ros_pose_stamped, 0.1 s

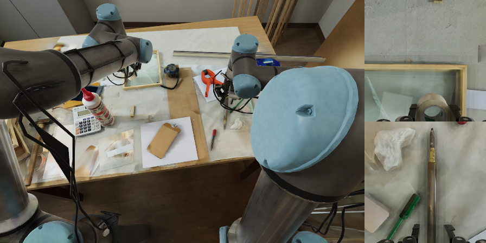R 560 -185 32, 0 0 -100, 14 99 0, 32. L 692 269 47, 1 0 -100, -18 98 0, 42. Camera 65 -13 766, 46 3 -89, 4 -100 -2
right_pose: {position: {x: 0.5601, y: -0.1853, z: 0.0321}, orientation: {x: -0.068, y: -0.998, z: 0.001, w: 0.001}}
right_gripper: {position: 0.0321}
left_pose: {position: {x: 0.6917, y: 0.2687, z: 0.0469}, orientation: {x: -0.092, y: 0.996, z: -0.001, w: 0.004}}
left_gripper: {position: 0.0420}

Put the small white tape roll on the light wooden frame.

right_pose: {position: {x: 0.5593, y: -0.1853, z: 0.0264}, orientation: {x: -0.069, y: -0.998, z: 0.001, w: 0.002}}
right_gripper: {position: 0.0323}
left_pose: {position: {x: 0.6907, y: 0.2687, z: 0.0409}, orientation: {x: -0.092, y: 0.996, z: 0.000, w: 0.002}}
left_gripper: {position: 0.0021}
